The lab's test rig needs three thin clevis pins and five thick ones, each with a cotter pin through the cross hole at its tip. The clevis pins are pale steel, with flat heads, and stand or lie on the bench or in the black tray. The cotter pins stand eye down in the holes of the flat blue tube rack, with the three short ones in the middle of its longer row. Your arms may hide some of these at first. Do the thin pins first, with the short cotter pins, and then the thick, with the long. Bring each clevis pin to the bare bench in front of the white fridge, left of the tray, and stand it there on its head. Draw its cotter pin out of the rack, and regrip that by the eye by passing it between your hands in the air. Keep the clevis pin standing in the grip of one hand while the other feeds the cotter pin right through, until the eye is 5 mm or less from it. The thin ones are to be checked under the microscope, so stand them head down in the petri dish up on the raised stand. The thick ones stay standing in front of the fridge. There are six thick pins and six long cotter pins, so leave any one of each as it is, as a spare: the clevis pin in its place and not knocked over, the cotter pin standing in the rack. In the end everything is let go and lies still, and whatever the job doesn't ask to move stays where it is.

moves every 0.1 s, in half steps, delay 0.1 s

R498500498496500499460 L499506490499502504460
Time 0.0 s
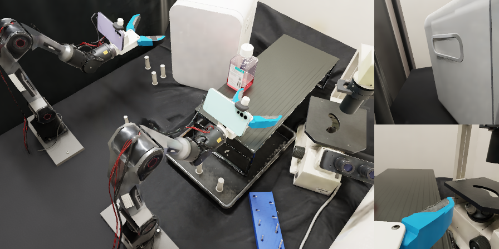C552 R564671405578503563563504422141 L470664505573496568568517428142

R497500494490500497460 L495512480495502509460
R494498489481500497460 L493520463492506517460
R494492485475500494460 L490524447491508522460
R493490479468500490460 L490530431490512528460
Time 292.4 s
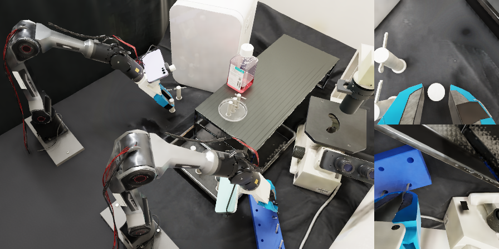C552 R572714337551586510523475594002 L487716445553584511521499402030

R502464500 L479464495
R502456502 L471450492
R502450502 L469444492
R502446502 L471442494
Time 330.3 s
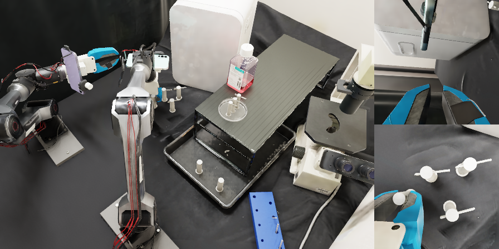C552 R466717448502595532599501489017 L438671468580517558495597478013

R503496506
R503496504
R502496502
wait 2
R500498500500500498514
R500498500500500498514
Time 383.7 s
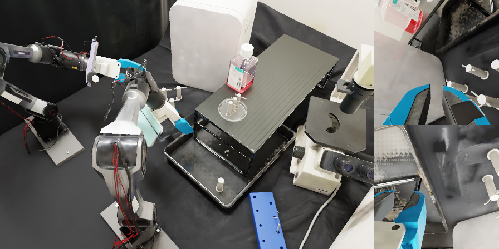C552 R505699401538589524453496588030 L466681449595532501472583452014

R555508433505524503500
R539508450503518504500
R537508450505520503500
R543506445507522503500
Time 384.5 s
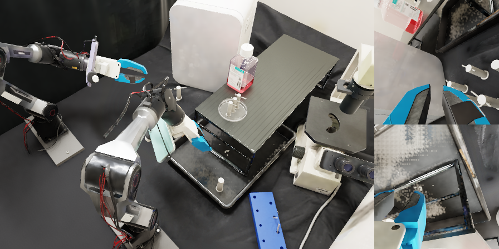C552 R520698382543588521475490596030 L466681449595532501472583452014

R549508434510528501500
R536506452506520501500
R536506452506520501500
R543504445508524499500
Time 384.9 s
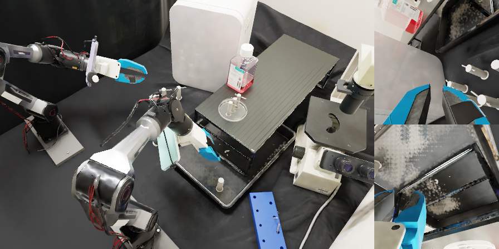C552 R528698373546587519488485598030 L466681449595532501472583452014

R549506434508528499500
R534508453506520499500
R535506450506520499500
R541504446506522499500
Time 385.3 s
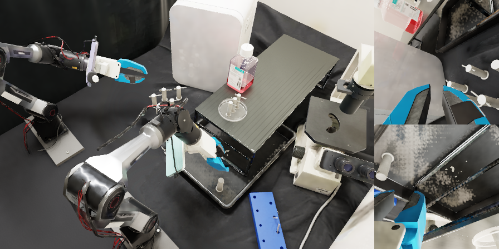C552 R535698364550585516501481598030 L466681449595532501472583452014

R551504434508528497500
R534506453504518499500
R534506453504518497500
R539506446506520497500
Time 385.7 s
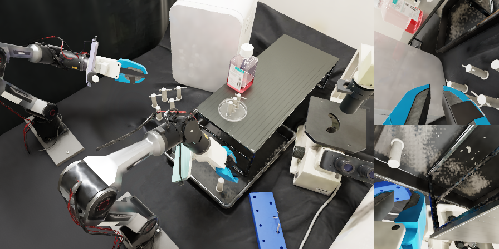C552 R542697355554583511514478596030 L466681449595532501472583452014

R547506435506526497500
R534506453504518497500
R534508455504518497500
R541512448504520497500
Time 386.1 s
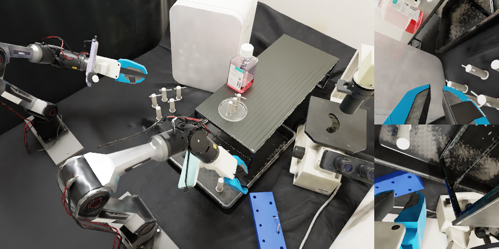C552 R549697345558581507526474593030 L466681449595532501472583452014

R551514434504524497500
R536516452500516500500
R536518454500516500500
R541520452502516500500
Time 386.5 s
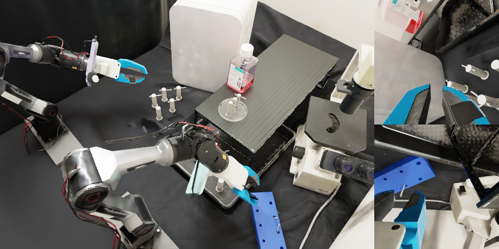C552 R555698336560580501536472589030 L466681449595532501472583452014

R547518447502518498500
R535512465500512498500
R531512475500508498500
R531514477502508498500
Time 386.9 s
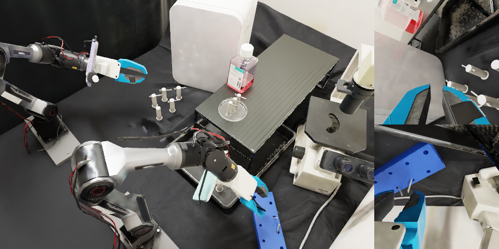C552 R560700329560580497543471586030 L466681449595532501472583452014

R531514475502508498500
R527512478502508498500
R522510483502506498500
R519512489
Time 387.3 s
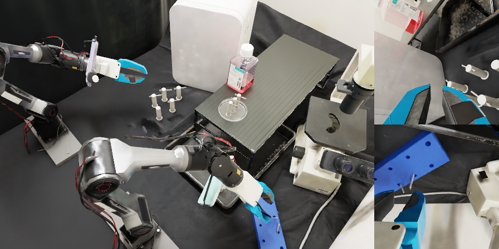C552 R564702325561579495546470584030 L466681449595532501472583452014

R515516492
R513520494
R511522492500502500500
R507524493
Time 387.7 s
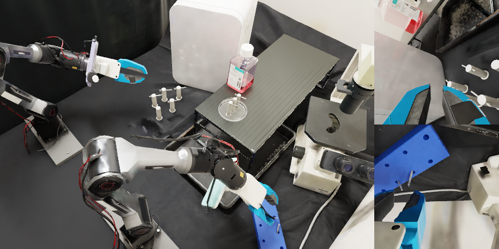C552 R567703325562578495546469583030 L466681449595532501472583452014

R503522493
R499518494
R497516496
R497514496
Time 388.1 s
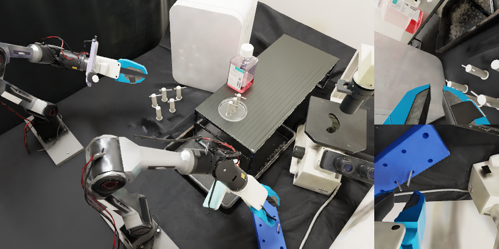C552 R567703324563578494546469583030 L466681449595532501472583452014

R497514496
R497514496
R497512496
R498508498
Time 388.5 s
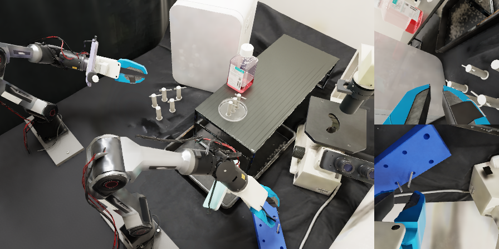C552 R567705324562578494547469583030 L466681449595532501472583452014

R498504500
hold
hold
hold
R503508504498498502485
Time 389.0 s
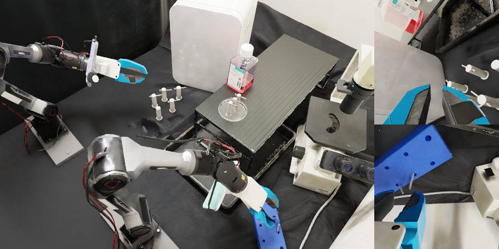C552 R567705324562578494547469583030 L466681449595532501472583452014

R505516505494494503485
R509524507492492503492
R513524508492490501500
R515524508494492501500
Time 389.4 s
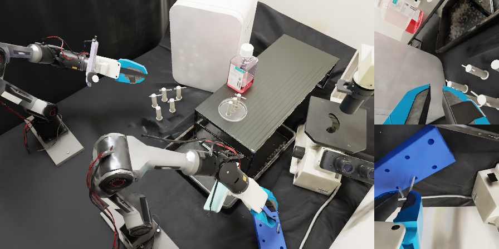C552 R568709324560579493545473585016 L466681449595532501472583452014

R513520508496494501500
R511516506
R511514505
R510514503
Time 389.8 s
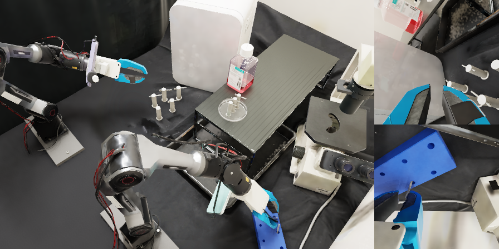C552 R570712324560580493543475587016 L466681449595532501472583452014

R510514503
R508510501
R506506499
hold
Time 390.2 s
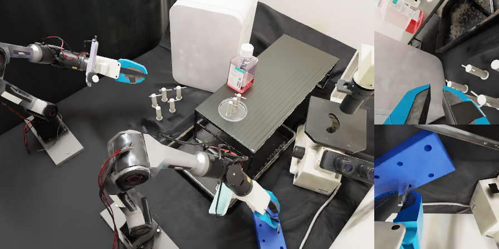C552 R571714325560580494542475587016 L466681449595532501472583452014

hold
hold
hold
R502496498500500500484
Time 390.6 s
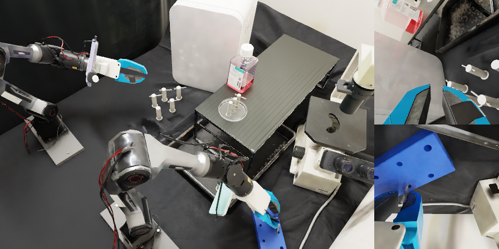C552 R571714325560580494542475587016 L466681449595532501472583452014

R504496497500500500484
R504496497
R504496499
R502496500
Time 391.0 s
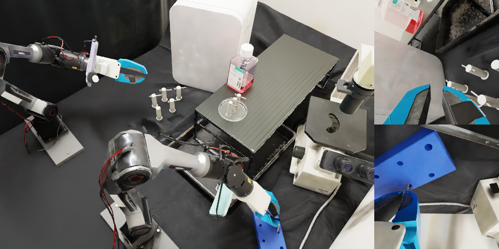C552 R572714325560580494542475587002 L466681449595532501472583452014

R502496500
R502490500
R502482500
R502474500
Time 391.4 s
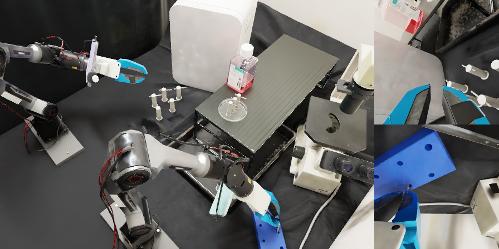C552 R572714325560580494542475587002 L466681449595532501472583452014

R502468500
R502458500
R502450500
R502444502
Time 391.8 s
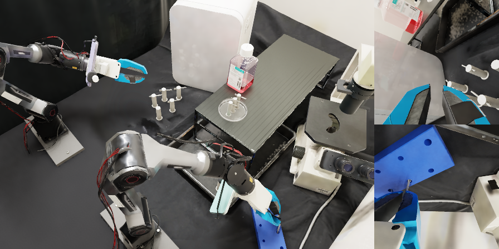C552 R572710325559580494543475587002 L466681449595532501472583452014

R502442502
R502446502
R500450502
R500464502
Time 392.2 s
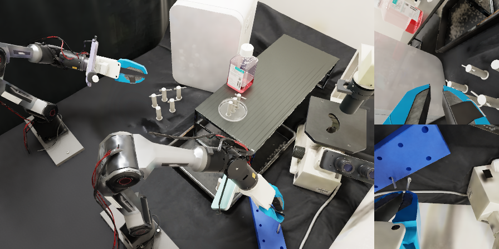C552 R572703325559580493543475587002 L466681449595532501472583452014

R500476502
R500484502
R500486502
R500484502
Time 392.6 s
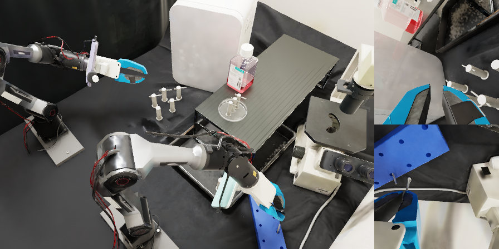C552 R572702325559580493543476587002 L466681449595532501472583452014

R502484502
R502488502
R502494502
hold
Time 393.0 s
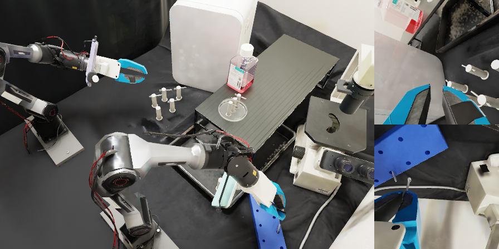C552 R572700325560580494542475587002 L466681449595532501472583452014

hold
hold
R489498510504502497498 L506504489498502502517
R480498517508506497498 L513508478497506505517
R464500529516510496498 L521514463495512509508
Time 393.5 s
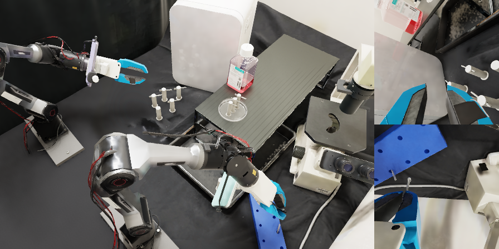C552 R572698326561579495543473586002 L466681448594533499471583452030

R451506539520512495498 L527520452494514511500
R440506549523510493498 L530528443492516515500
R438504558527508490498 L532534441492516517500
R445502552523506491498 L527532450492514515500
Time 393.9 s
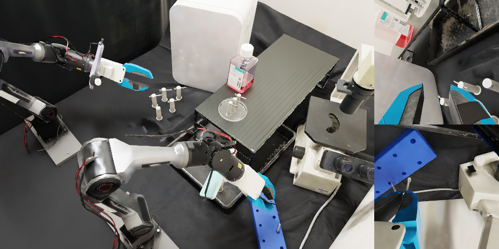C552 R562698333564577500547461579002 L472683438592537489462580454030

R447502554525502490498 L522530458494510513500
R444502559527498488498 L519528463494508513500
R440502563529496488498 L519528465496508513500
R439502565531494489498 L516524473495506511500
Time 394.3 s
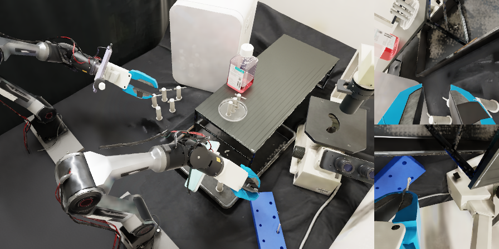C552 R553698342569572511544447572002 L476686430589542481455577455030

R439500565531490491498 L513522478497506510500
R444500561529488492498 L510520482497504508500
R442502563529486494498 L505518491497502508500
R441502565530484496498 L502516498499500506500
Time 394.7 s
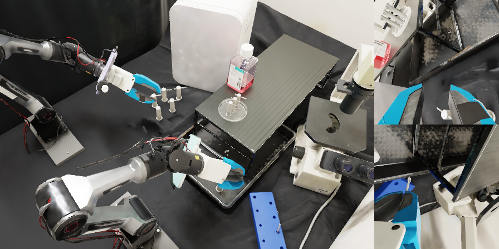C552 R543697352572565526537433564002 L478687427587544478451575456030

R446504560526484496498 L500514502
R444502563526482498498 L498512502
R440502563528482500498 L499512504
R444504561527482502498 L499512504
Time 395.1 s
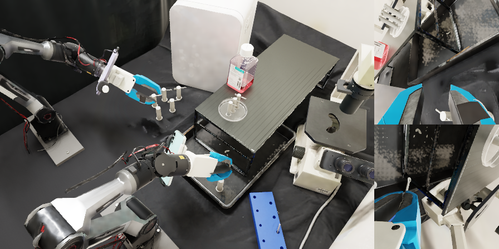C552 R535696362570558542531422555002 L478688427587545478450575456030

R440504561525480504498 L500510502
R439504565523478507498 L500506502
R437506566521476507498
R435506566520476511498
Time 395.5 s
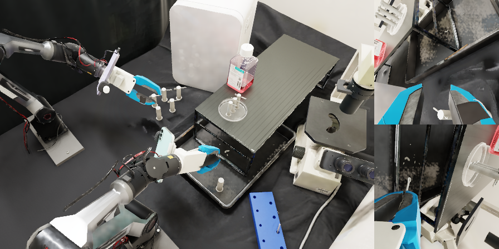C552 R526695372564552557527416546002 L478689427586546478449574455030

R433506566518476514498
R431504569518476516498
R429506569517478518498
R427508569515478520498
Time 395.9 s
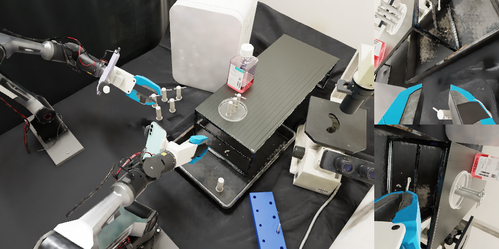C552 R517693384553547571528412538002 L478689427586546478449574455030

R429510569513478522498
R431506569512476525498
R430500573512476525498
R437496566509478523498
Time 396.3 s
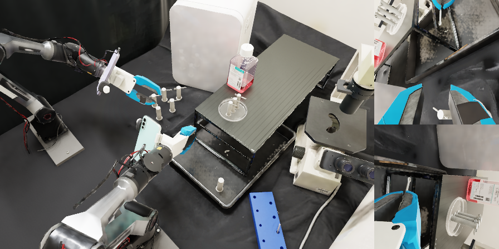C552 R507694394538547579534413535002 L478689427586546478449574455030

R437494566510474527498
R435494568509470531498
R446500548506476525498
R451498539504474526498
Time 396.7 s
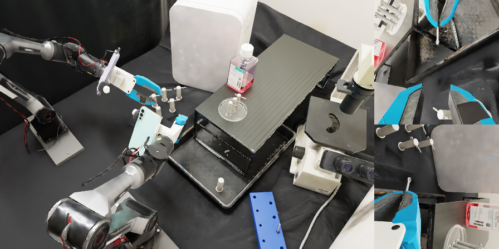C552 R498693405520547586541416536002 L478689427586546478449574455030

R459496536504472528498
R463494536505468534498
R460496532507464535498
R464498528507464535498
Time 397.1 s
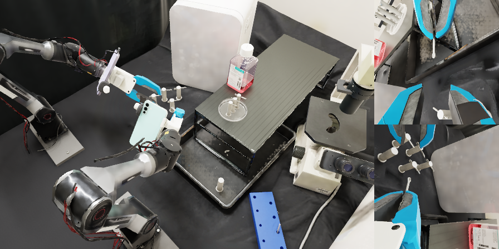C552 R494691411501545589548421539002 L478689427586546478449574455030

R466502527507466533498
R470506527504470528498
R473510522503476522498
R476512518502482516498
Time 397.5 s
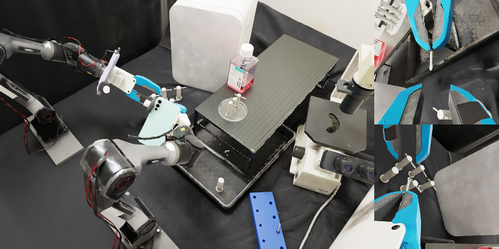C552 R490691416480540589553428545002 L478689427586546478449574455030

R480512515502488512498
R484514514501492508498
R486512514501494508498
R486510516501494506498
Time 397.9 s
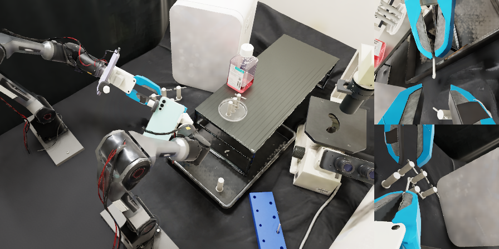C552 R489694418475540588553429547002 L478689427586546478449574455030

R486508514501496506498
R487506510501496506498
R491504505501498506498
R492502503
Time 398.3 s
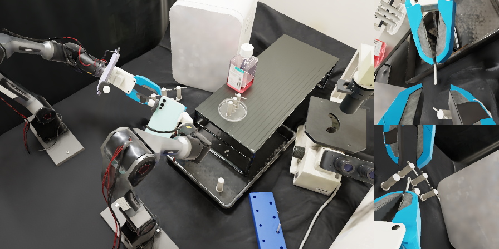C552 R489694420473539588553429547002 L478689427586546478449574455030

R490502501
R490502501
R492502501
R492502499
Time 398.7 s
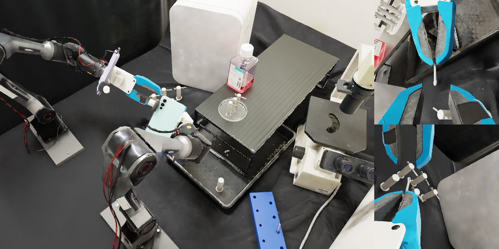C552 R488694420473538588554430547002 L478689427586546478449574455030

R494502499
hold
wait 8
L508504497
L514508496
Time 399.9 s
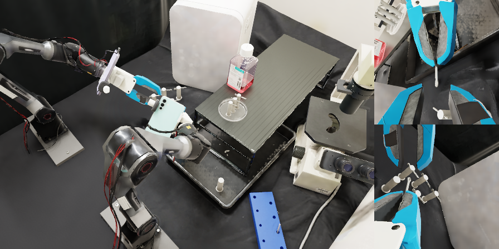C552 R488694420472538588554430547002 L478689427586546478449573455030

L518510497
L514504500
L514502502
L516502500
